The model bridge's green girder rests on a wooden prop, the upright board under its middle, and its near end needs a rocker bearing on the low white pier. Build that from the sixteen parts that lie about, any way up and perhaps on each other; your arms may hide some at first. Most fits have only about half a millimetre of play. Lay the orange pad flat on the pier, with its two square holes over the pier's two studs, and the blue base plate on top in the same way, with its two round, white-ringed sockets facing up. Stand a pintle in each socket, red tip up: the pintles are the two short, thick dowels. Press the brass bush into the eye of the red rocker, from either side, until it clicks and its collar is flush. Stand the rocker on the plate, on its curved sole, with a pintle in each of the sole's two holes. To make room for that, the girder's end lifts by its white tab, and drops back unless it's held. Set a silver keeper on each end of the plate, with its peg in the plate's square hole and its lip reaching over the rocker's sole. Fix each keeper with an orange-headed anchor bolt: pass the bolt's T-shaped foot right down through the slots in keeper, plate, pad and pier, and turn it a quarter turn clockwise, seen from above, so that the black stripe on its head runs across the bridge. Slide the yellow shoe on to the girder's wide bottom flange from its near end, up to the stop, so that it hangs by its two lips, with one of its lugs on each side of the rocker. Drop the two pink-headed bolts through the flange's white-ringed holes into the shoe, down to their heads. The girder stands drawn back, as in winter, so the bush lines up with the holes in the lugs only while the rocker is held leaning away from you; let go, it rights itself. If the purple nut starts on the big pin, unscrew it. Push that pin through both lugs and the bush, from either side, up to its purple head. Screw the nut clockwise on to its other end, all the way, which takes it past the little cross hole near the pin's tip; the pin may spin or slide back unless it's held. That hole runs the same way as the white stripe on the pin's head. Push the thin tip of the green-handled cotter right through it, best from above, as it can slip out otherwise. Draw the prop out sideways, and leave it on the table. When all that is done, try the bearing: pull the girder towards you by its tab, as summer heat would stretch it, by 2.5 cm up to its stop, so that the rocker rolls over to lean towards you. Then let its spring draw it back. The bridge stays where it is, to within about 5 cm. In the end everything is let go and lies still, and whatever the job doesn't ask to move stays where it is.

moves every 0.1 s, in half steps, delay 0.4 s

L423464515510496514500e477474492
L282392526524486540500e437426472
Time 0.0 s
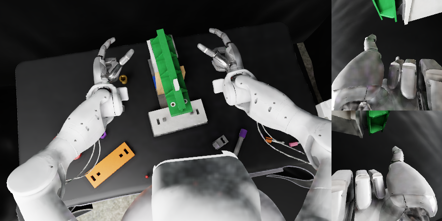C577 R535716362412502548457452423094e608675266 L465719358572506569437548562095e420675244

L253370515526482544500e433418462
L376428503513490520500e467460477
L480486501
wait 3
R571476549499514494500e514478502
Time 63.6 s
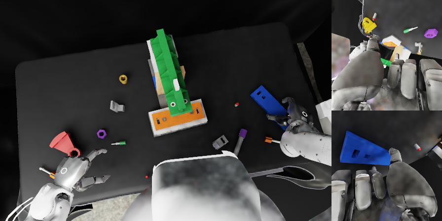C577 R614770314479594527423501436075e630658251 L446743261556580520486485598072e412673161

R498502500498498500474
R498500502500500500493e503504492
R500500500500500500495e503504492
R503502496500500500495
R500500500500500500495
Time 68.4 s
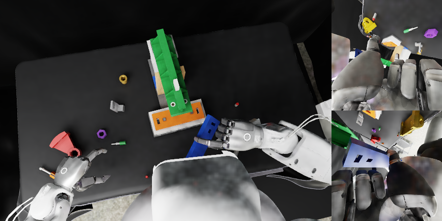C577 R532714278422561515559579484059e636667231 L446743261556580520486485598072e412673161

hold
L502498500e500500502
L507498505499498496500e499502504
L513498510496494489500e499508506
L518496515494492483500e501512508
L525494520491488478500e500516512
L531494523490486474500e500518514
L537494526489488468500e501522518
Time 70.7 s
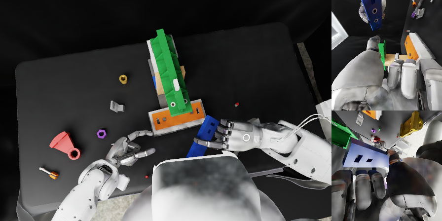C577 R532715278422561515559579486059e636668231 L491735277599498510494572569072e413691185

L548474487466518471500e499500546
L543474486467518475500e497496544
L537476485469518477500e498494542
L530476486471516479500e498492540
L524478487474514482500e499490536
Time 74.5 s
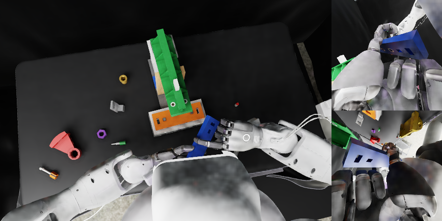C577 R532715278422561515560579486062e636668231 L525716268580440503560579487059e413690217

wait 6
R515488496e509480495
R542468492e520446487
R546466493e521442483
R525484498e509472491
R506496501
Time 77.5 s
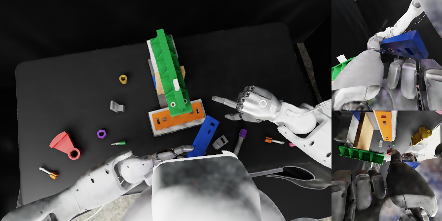C577 R548715306439574528556565449075e637662232 L525716268580440503560579487059e413690217

hold
hold
hold
L502500500e500500500
L505500497506502503500e502502500
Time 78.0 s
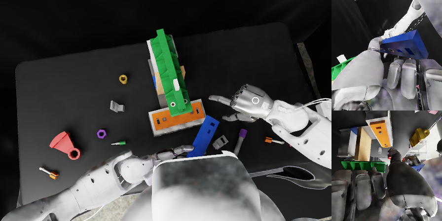C577 R548722307445581521557555438075e636666234 L525716268580440503560579487059e413690217

L505500493511504506500e502504498
L508502489515506506500e505506497
L512504488519506507500e507510495
L514506486525506508500e509512493
L513508484529508510500e509512493
L512510486530508513500e509514491
L514514486532508515500e512516490
L512518490536508516500e512516490
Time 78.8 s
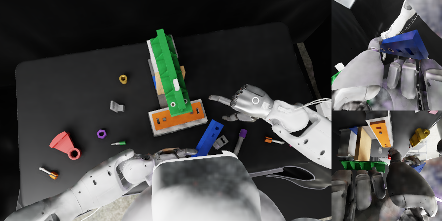C577 R548722307445581522557555438075e636666234 L527717265583445491555583497059e414691216

L509522493538506518500e512516490
L509524497540504518500e512516488
L506528503539504520500e514518486
L503530509539502522500e515518484
L500532512539502522500e515516484
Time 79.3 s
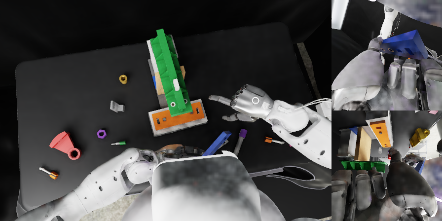C577 R548722307445581522557555438075e636666234 L530720262588463470544587521059e417695213

L495532517539500524500e515516484
L491532521537498524500e513514482
L488532526537496524500e513514482
L485530530535496523500e513514484
L481528532531496523500e513512484
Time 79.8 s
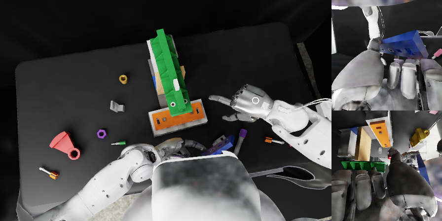C577 R548722307445581522557555438075e636666234 L531729264591497459527580553059e421700209

L479528531529494523500e513512484
L477526529527494522500e511510483
L477520529523494522500e510508485
L478516527519494519500e510508487
L480514523518494515500e508506489
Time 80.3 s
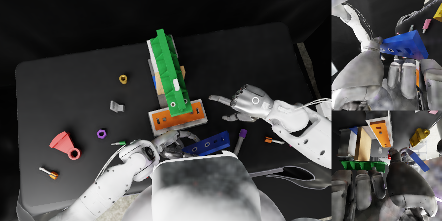C577 R548722307445581522557555438075e636666234 L526737271589531466508562578059e424703205

L483512518514496512500e505504491
L488506514509498507500e505504495
L495504507505498505500e503502496
Le500500498
hold
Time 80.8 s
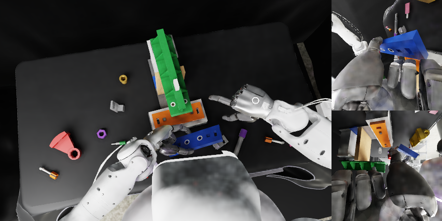C577 R548722307445581522557555438075e636666234 L520742279583552478494546589059e427705201

hold
hold
hold
hold
hold
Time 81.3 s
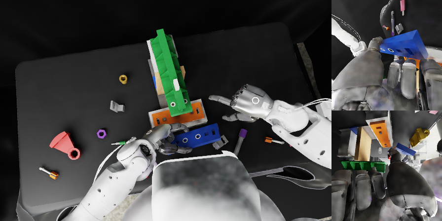C577 R548722307445581522557555438075e636666234 L519743280581555481492543590059e428706201

L497504508502500502500e502502502
L490514523509498509500e509506505
L485524542519496519500e519512507
L479532558524494526500e529516510
L474534567526494530500e534518513
L471532568527494534500e536518516
L472528565525494534500e536516516
L475524555522494530500e532514513
L482516542515496522500e525510510
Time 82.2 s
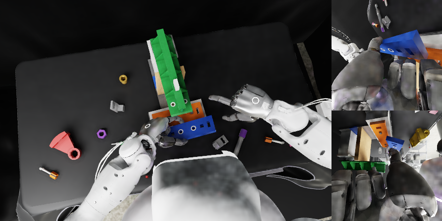C577 R548722307445581522557555438075e636666234 L514749290571570494483526595059e432709203

L488508525508498511500e515506506
L497502508e506502501
hold
hold
hold
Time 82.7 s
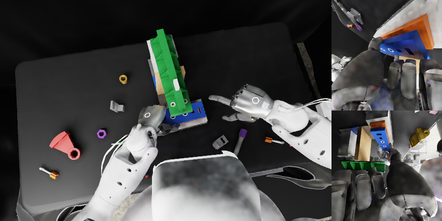C577 R548722307445581522557555438075e636666234 L508756305550586511474502597059e440712206

hold
L500504500
L500506500
L500506500
L500508500
L500506500
L500504500
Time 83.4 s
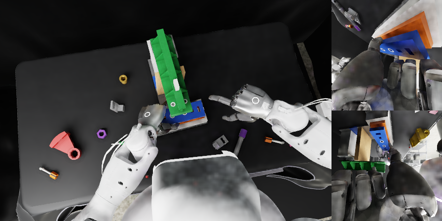C577 R548722307445581522557555438075e636666234 L507756306549586513474501597059e441712206

L500504500
L500504500e491496507
L500504500e489494506
L498504502
L500504500
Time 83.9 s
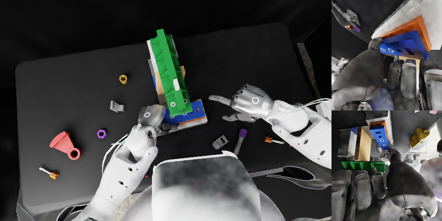C577 R548722307445581522557555438075e636666234 L507758306549586513474501597059e441712206

L500506500
L500506500
hold
hold
hold
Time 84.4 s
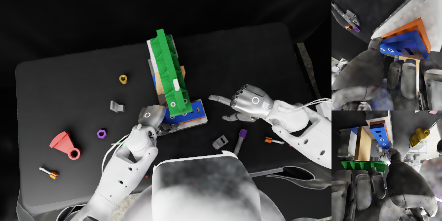C577 R548722307445581522557555438075e636666234 L507759306549586513474501597059e440712207

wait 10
L498498500
L498492500
L500494498
hold
hold
hold
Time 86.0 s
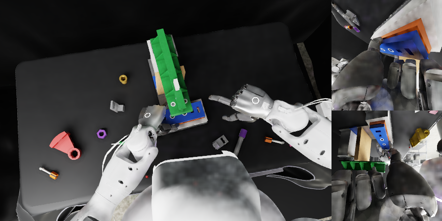C577 R548722307445581522557555438075e636666234 L507759306549586513474500597059e440712207

hold
L498500500
L500502500
hold
L500504500
L500504502
L500504502
L500504500
hold
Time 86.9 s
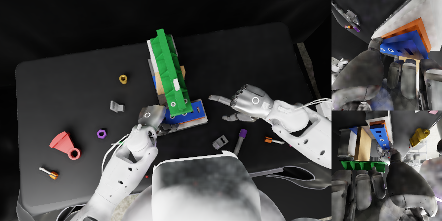C577 R548722307445581522557555438075e636666234 L507759305549586513474501597059e440712207

L500504500
L500504500502500500515
L500502500502500500515
L500500500500500500506
hold
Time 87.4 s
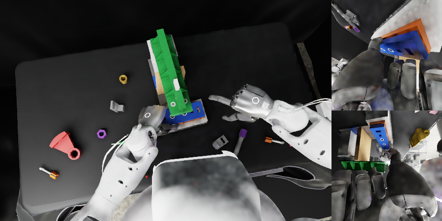C577 R548722307445581522557555438075e636666234 L507759306549586513474501597059e440712207

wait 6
L494490499
L488480496
L484478496
L484478496
L490486497
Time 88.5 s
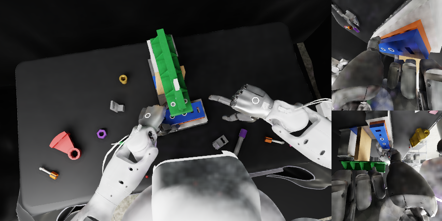C577 R548722307445581522557555438075e636666234 L507759306549586513474500597068e440712207

L490486497
L488480496
L486478496
L486478496
L490486497
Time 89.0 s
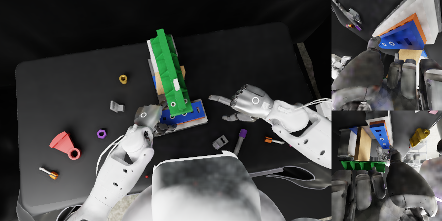C577 R548722307445581522557555438075e636666234 L504754305549586513474500597068e436711205

L496496497500500500460
L500500500500500500460e507504493
L500500500500500500483e509504495
hold
hold
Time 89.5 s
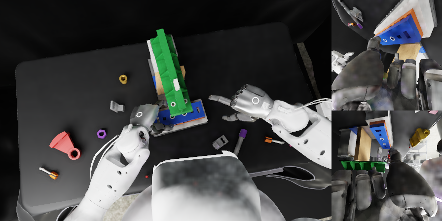C577 R548722307445581522557555438075e636666234 L501749304549586513474500597056e434709204

hold
hold
hold
hold
hold
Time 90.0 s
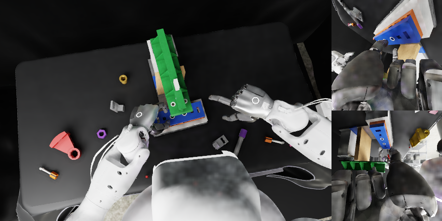C577 R548722307445581522557555438075e636666234 L501749304549586513474500597025e434710204

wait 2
L505502497500502500500e496498499
L514504486502508498500e484492502
L521506471507518495500e467480505
L523512455507524493500e450470507
L518520438505528493500e442460507
L504528420505530493500e437450505
L486534409503526492500e433442500
L464536404499522492500e434436498
L444534401497518491500e438430495
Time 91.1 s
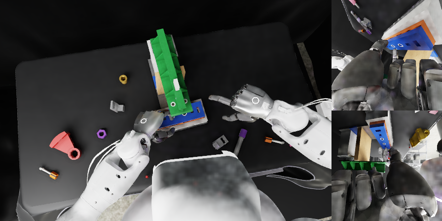C577 R548722307445581522557555438075e636666234 L507751295555583508489497599025e427705205

L428530402495514495500e445428490
L420524411494508497500e453432487
L423516424e462438484
L431510437498498498500e472446486
L446504453e479460489
